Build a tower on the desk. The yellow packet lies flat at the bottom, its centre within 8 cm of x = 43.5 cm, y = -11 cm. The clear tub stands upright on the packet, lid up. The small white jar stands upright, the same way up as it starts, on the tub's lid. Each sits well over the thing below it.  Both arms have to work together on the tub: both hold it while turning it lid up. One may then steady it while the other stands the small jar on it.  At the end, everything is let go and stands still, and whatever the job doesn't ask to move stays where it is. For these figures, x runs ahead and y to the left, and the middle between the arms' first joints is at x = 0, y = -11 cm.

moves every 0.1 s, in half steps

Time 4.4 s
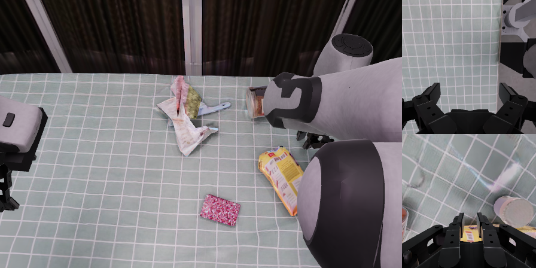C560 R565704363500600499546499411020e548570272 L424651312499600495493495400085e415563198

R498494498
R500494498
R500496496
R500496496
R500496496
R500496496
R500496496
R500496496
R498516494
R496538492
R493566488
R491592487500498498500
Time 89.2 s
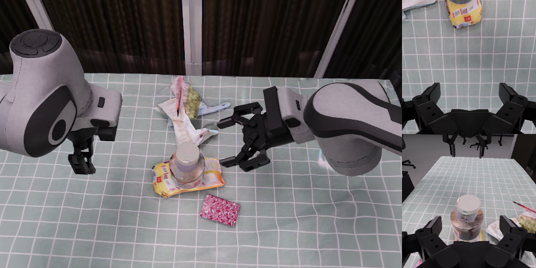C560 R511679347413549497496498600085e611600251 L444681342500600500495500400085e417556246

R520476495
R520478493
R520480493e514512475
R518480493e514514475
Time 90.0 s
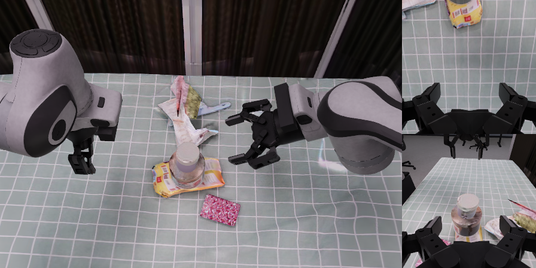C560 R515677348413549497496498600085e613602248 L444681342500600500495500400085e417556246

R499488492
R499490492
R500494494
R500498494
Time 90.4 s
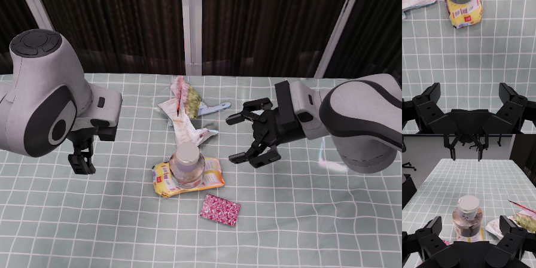C560 R515676347413549497497500600085e613602247 L444681342500600500495500400085e417556246

R498502494
R498502494
R496502494
R498502494
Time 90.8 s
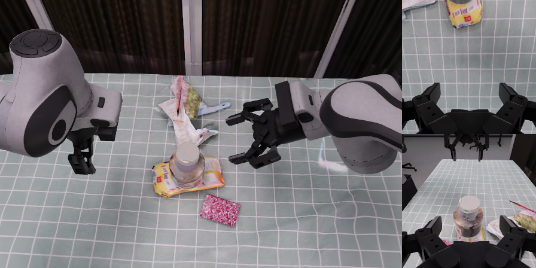C560 R515676347413549497496500600085e614602247 L444681342500600500495500400085e417556246

hold
hold
hold
hold
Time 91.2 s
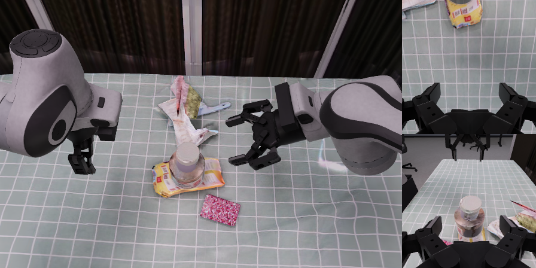C560 R515676346413549497496500600085e614602246 L444681342500600500495500400085e417556246

hold
hold
hold
hold
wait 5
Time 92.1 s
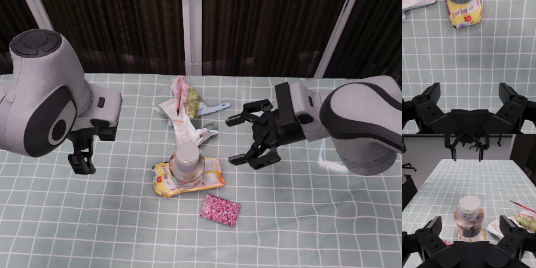C560 R515676347413549497497500600085e614602246 L444681342500600500495500400085e417556246

hold
hold
hold
hold
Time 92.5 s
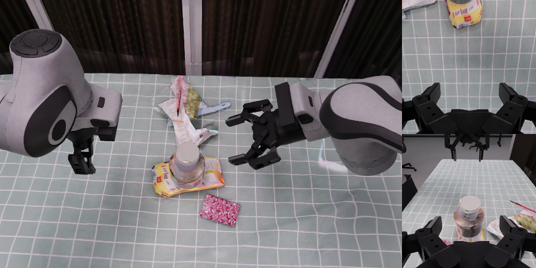C560 R515676346413549497497500600085e614602246 L444681342500600500495500400085e417556246

done
